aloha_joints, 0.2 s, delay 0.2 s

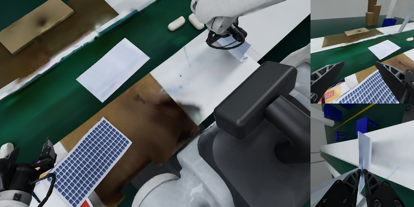R joints -97 82 98 -135 11 -37 57, 262 -340 268, -2 -67 -74, 3 74 -67, 9. L joints 129 -42 -152 -122 -39 53 -49, 357 401 245, 76 -32 -57, -39 -92 0, 82. Camera 92 163 752, 25 -22 -94, -66 -75 1
[2.256, -0.738, -2.657, -2.122, -0.679, 0.921, -0.859, 1.00, -1.694, 1.429, 1.719, -2.350, 0.190, -0.639, 1.002, 0.11]

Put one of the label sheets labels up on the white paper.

[2.256, -0.738, -2.657, -2.122, -0.679, 0.921, -0.859, 1.00, -1.890, 1.394, 1.863, -2.340, 0.255, -0.445, 0.821, 0.00]
